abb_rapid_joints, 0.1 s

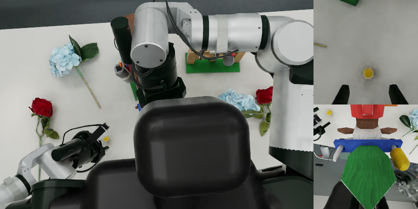R joints -118 -39 75 -94 -125 96 -18, 226 -6 411, -41 -10 -91, 23 -97 0, 20. L joints -3 64 -43 -113 31 25 90, 191 225 60, 32 -39 -86, -78 -63 0, 58. Camera 60 26 1192, 22 -2 -98, -8 -100 0
T_ROB_R: MoveAbsJ [-117.9,-39.4,75.3,-94.1,-124.8,96.1,-18.2], vmax, fine, tool0;
T_ROB_R: g_MoveTo 19.7;
T_ROB_L: MoveAbsJ [-3.4,63.8,-42.9,-112.6,30.9,24.8,90.0], vmax, fine, tool0;
T_ROB_L: g_MoveTo 58.3;

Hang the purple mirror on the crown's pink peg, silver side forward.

T_ROB_R: MoveAbsJ [-117.9,-38.9,75.5,-93.0,-124.6,96.5,-18.7], vmax, fine, tool0;
T_ROB_R: g_MoveTo 0.0;
T_ROB_L: g_MoveTo 57.9;
